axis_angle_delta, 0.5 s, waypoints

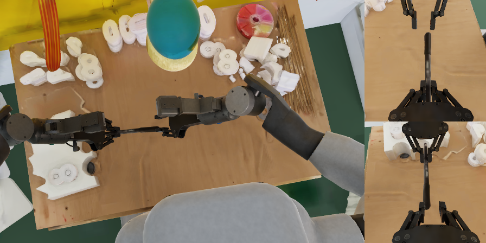R 287 57 126, 5 74 -67, 100 -7 0, 25. L 285 169 106, -4 -75 -66, -100 6 0, 9. Camera 108 30 1248, 15 -2 -99, -16 -99 0

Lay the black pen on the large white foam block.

right position: 0.6 -8.1 -1.2; rotation: -0.01 0.00 -1.00 32.9; gripper: 2.6
left position: -1.8 12.2 0.0; rotation: 0.47 0.13 -0.87 1.2; gripper: 0.0
